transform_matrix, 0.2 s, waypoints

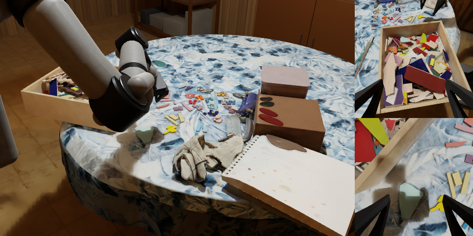R 413 -69 98, 17 36 -92, 93 -36 3, 74. L 354 324 251, 26 -75 -61, -95 -32 -1, 89. Camera -146 -783 605, 59 61 -53, 72 -70 1
right matrix: 0.320 0.931 0.174 0.413 0.858 -0.363 0.363 -0.069 0.401 0.033 -0.915 0.098; gripper: 0.074
left matrix: 0.194 -0.946 0.261 0.354 -0.579 -0.325 -0.748 0.324 0.792 -0.006 -0.610 0.251; gripper: 0.089

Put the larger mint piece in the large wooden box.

right matrix: 0.383 0.908 0.170 0.402 0.832 -0.419 0.364 -0.078 0.402 0.002 -0.916 0.071; gripper: 0.076
left matrix: 0.193 -0.946 0.260 0.354 -0.579 -0.323 -0.749 0.324 0.792 -0.006 -0.610 0.251
